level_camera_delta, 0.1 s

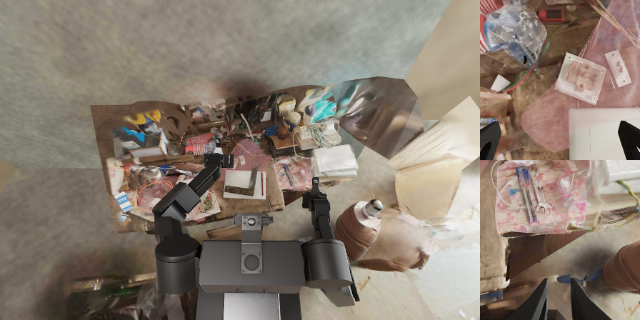R 303 1145 578, 0 75 66, 100 1 -2, 19. L -118 1155 785, 6 83 55, 100 -3 -7, 100. Camera 1275, -1 83 56, 100 2 0

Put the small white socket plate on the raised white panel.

R500500500500500500501 L532521542504516502501
